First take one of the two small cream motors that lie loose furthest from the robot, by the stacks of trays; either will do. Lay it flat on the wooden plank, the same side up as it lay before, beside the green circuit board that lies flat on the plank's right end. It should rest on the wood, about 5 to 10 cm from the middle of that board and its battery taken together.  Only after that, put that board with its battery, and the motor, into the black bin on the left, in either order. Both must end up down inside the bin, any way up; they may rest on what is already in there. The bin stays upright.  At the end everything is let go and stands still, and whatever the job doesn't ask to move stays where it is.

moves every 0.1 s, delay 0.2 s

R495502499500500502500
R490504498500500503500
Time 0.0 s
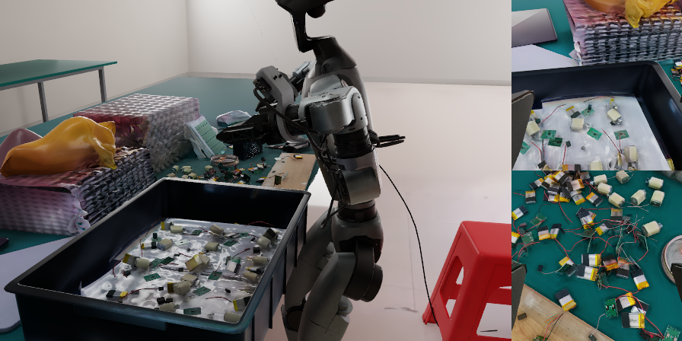C519 R502568582425559471470508595082e564565578 L488548448415525547548497588082e543569439

R477509494500501508500
R467514492500501511500
R453520488499501516500e484526478
R444524485500500519500e482526473
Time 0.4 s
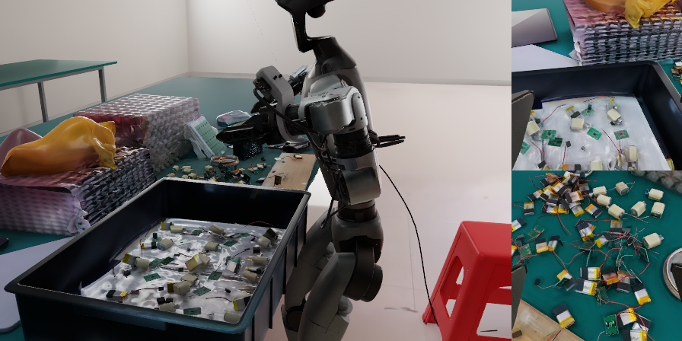C519 R497570580420553471470508595082e562569576 L488548448415525547548497588082e543569439

R443525483499503517500
R446523483501505513500
R453522486502513500500
R458522487501521489500
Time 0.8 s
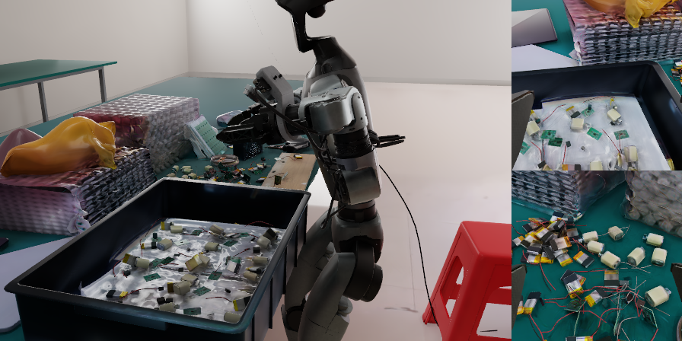C519 R481578577411536472473506596082e555577568 L488548448415525547548497588082e543569439

R461523488500527480500
R463526488499530477500
R468527490500528477500
R473528491500526478500
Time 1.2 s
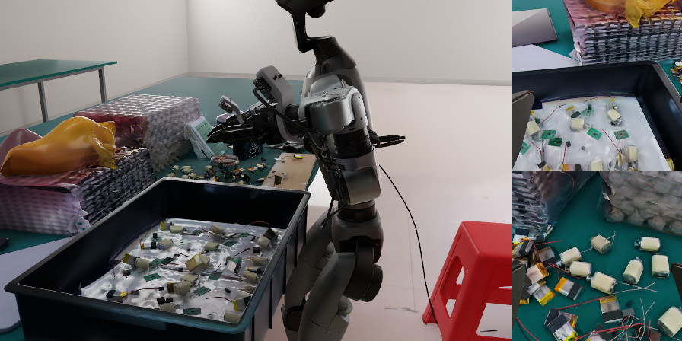C519 R462586573411545498501508600082e538581560 L488548448415525547548497588082e543569439

R478523494501522481500
R480517494501518485500
R485512499502514488500
R485506497502511492500
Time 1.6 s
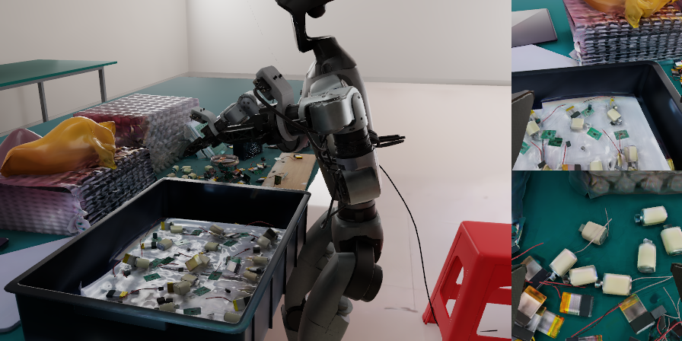C519 R452594569425564519530507595082e520578549 L488548448415525547548497588082e543569439

R487500498502507496500
R490498497502504499500
R491493498
R491490496502499503500
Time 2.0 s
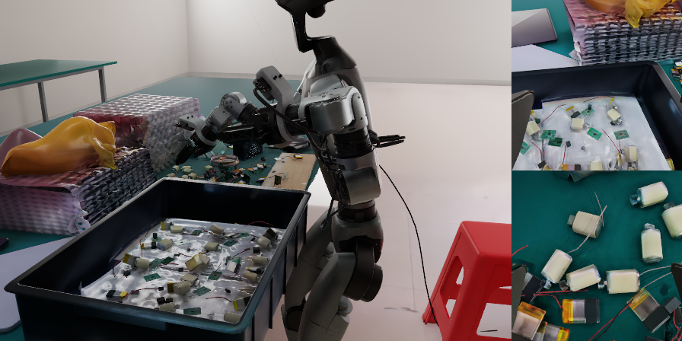C519 R449600570441574530547501588082e512573542 L488548448415525547548497588082e543569439

R491487496502498503500
R491487496502498504500
R491487496502498504500
R492488495502498504500
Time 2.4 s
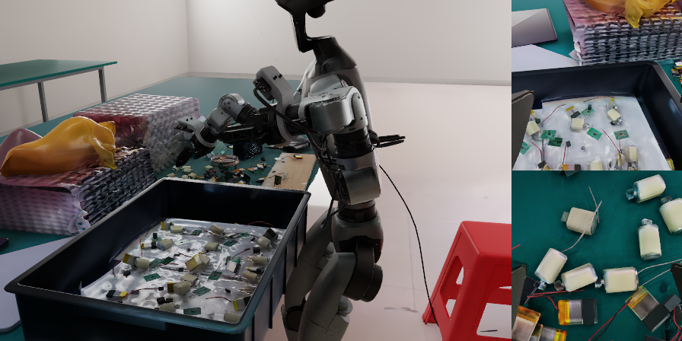C519 R449602570442575531549501587082e511572541 L488548448415525547548497588082e543569439

R493489496502498503500
R495492497502498502500
R497496499
R499498500
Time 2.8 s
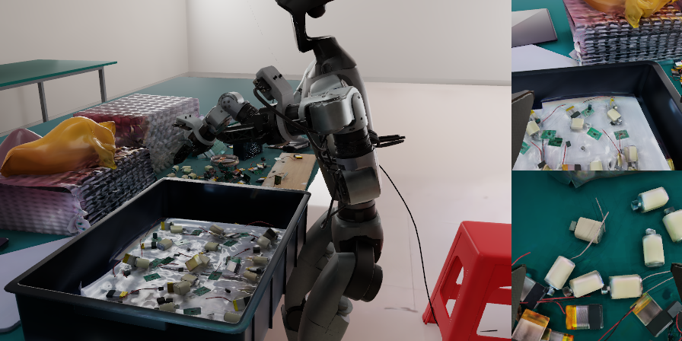C519 R447600569440574532548501588082e511572541 L488548448415525547548497588082e543569439

hold
hold
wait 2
R498502501500502500460
R496503501500503500460
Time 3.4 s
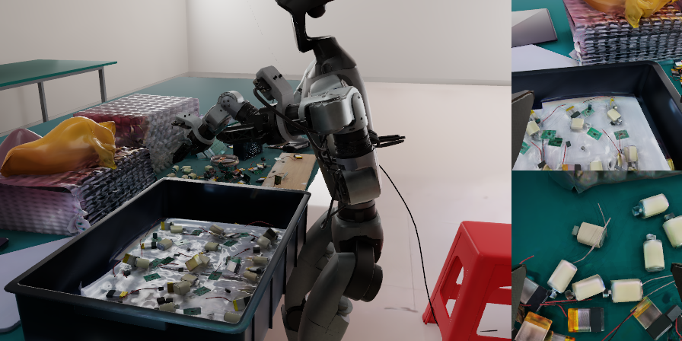C519 R447598569439573532547500588082e510571541 L488548448415525547548497588082e543569439

R491508503500507501473
R489513506500509500492
R485518507499512501500
R483521508499514500500
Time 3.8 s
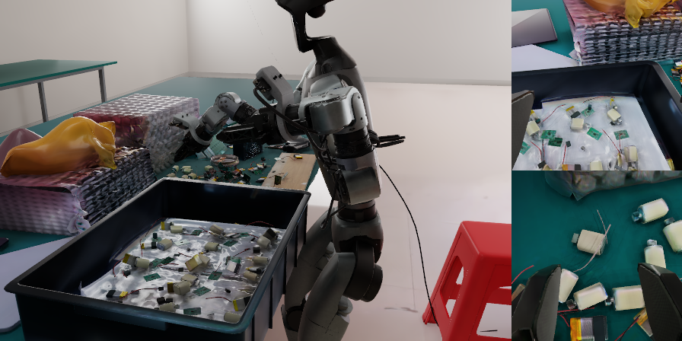C519 R444599570440572536551500586042e509570540 L488548448415525547548497588082e543569439

R484522506499513501500
R487524503499510500500
R492523502499506500500
R494520501499504500500
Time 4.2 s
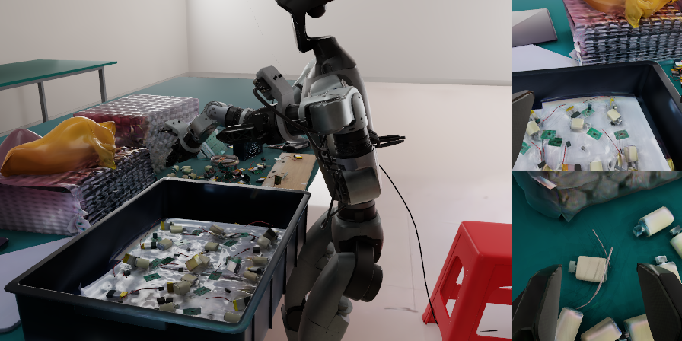C519 R439605573446571545563499578042e505566540 L488548448415525547548497588082e543569439

R497517499
R498514498
R499510498
R498506499
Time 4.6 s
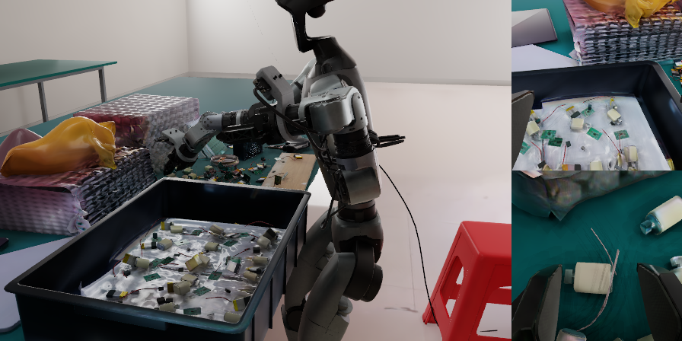C519 R437611574448571547567498575042e503564544 L488548448415525547548497588082e543569439

R498503498
R499502498
hold
hold
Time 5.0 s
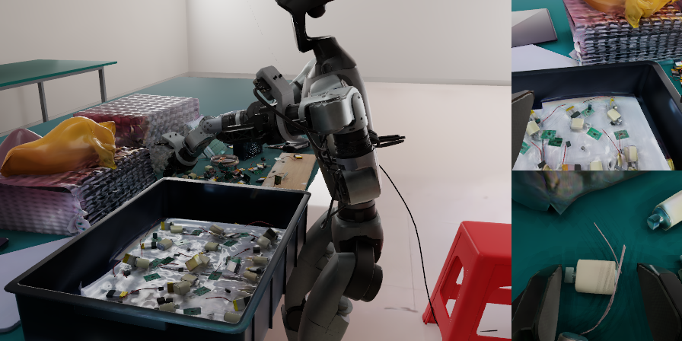C519 R436613574448571547566499575042e502563545 L488548448415525547548497588082e543569439

hold
R500500499498500501460
R500500499499500501460
R500500500499500500473
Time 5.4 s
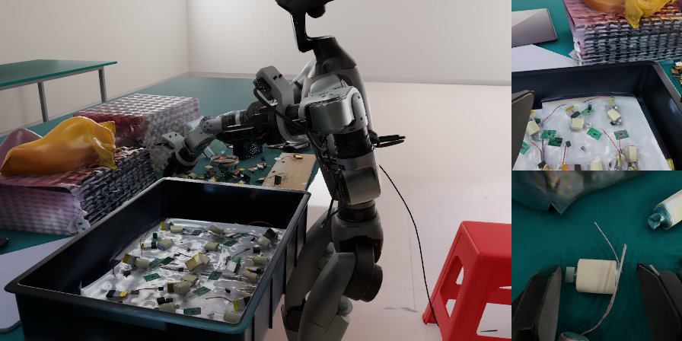C519 R436613574448571547567499575035e502563545 L488548448415525547548497588082e543569439

R501501500500500499480
R501502499499500499480
R500500500500500500480
R500498499
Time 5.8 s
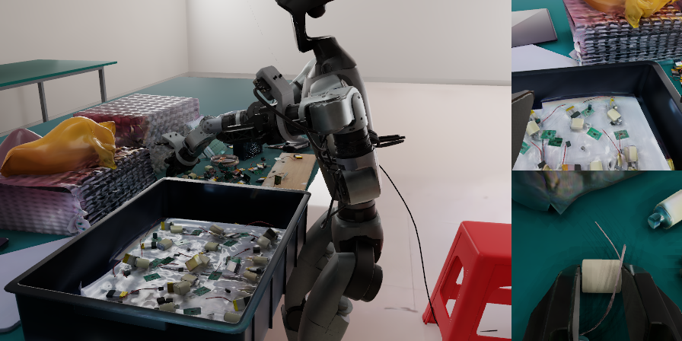C519 R436613574448572547567500574021e502563545 L488548448415525547548497588082e543569439

R500495499
R500490500
R500485502
R500477503
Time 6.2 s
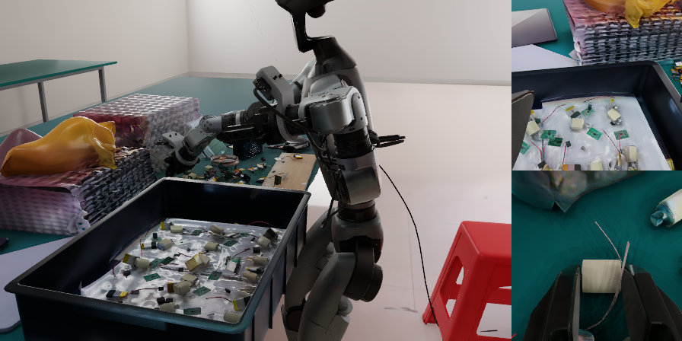C519 R436612573448572546567500574021e503563544 L488548448415525547548497588082e543569439

R500471502
R505466504502499501490
R509465505502498502490
R515471507503493505490
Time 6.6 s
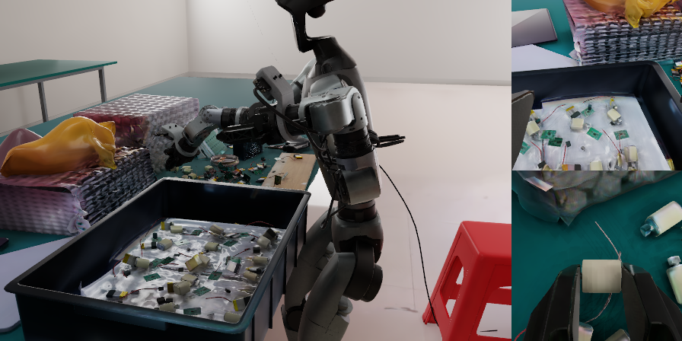C519 R437607573449573546567501574021e503563542 L488548448415525547548497588082e543569439

R519478509504489507490
R526483509506484510490
R527479507506481514490
R516481503505486511490e527522514 Le500500500
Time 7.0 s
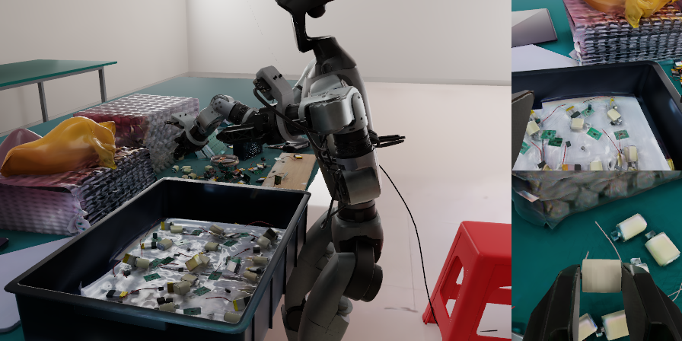C519 R443599576441569542560503580021e508569541 L488548448415525547548497588082e543569439

R518480501504484512490
R527485503504480513490
R541486510506477515490
R538482504505474517490
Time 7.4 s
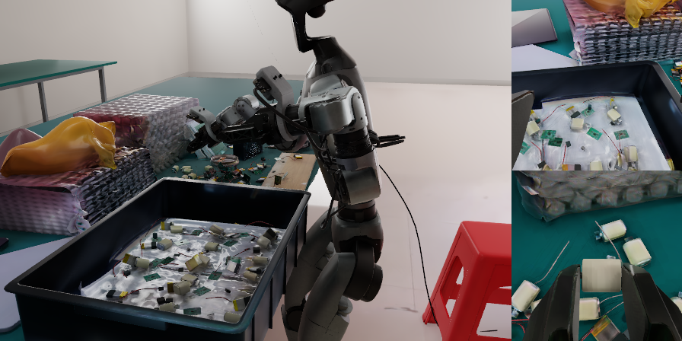C519 R450595578428560535547505588021e518577545 L488548448415525547548497588082e543569439

R538480506505475519490
R540482510505476519490
R544484515505481514490
R549487519504486508490
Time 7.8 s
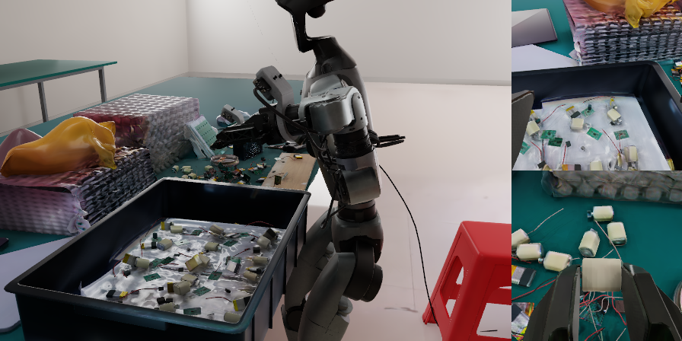C519 R468593582411545512516504599021e544583556 L488548448415525547548497588082e543569439

R560494523502495495490
R569499526501503485490
R570501526501506481490
R568504525501507480490
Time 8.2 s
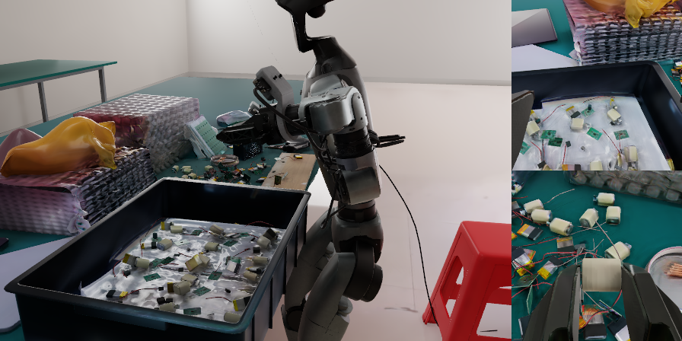C519 R483591586408539498499503600021e560579558 L488548448415525547548497588082e543569439

R561505524501507482490
R555505523502507484490
R546503520502506487490
R540503518502506489490
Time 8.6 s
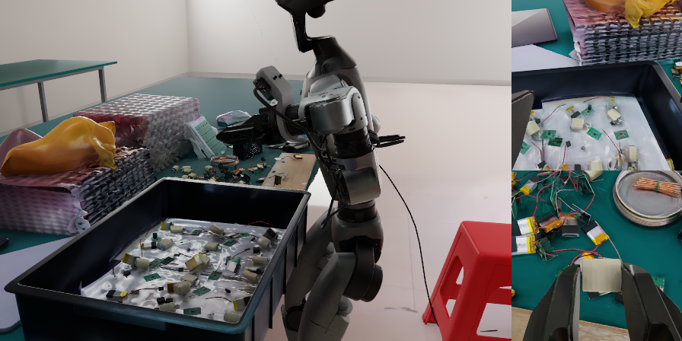C519 R507593593420561502504503600021e573572560 L488548448415525547548497588082e543569439

R530500515502505492490
R524499513502504494490
R517498511503503495490
R513498510503503496490
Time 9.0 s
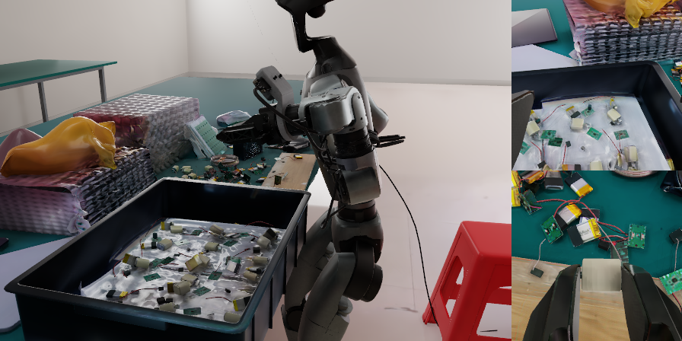C519 R516595595427568504508503600021e577568559 L488548448415525547548497588082e543569439

R511498509503503497490
R512498509503503497490
R511498509503503497490
R511498509503503497490
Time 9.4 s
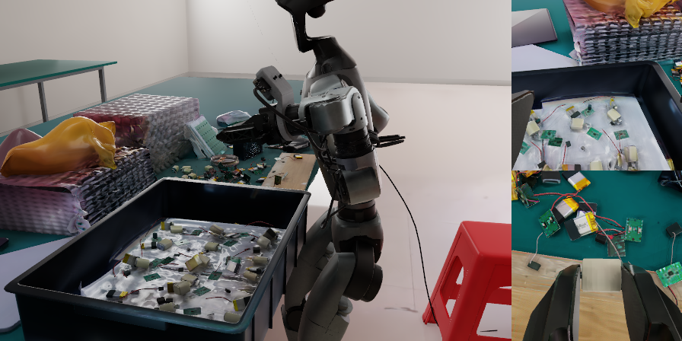C519 R517595596428569504508503600021e578567560 L488548448415525547548497588082e543569439

R508498507502503498490
R506499504
R504500502
hold
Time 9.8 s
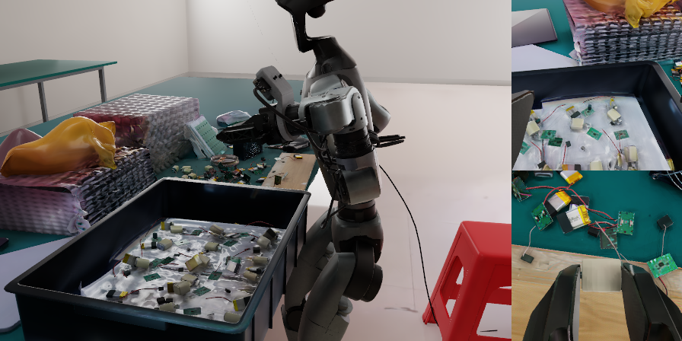C519 R519594597429571506510501600021e578566560 L488548448415525547548497588082e543569439

hold
hold
R501504499
R501508498
R503518495
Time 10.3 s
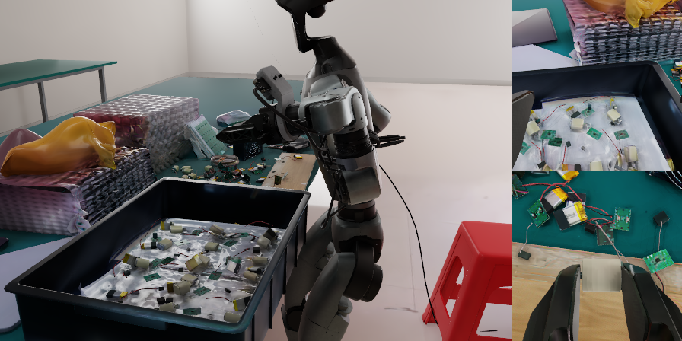C519 R520594598430571507510501599021e579566559 L488548448415525547548497588082e543569439

R504526493
R503529493
R501528494
R500523496
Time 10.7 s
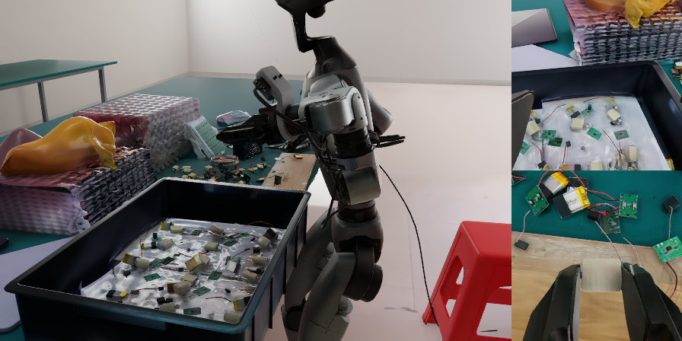C519 R522600596430571507512501599021e579567556 L488548448415525547548497588082e543569439

R499519497
R498513498
R498510498
R497506498
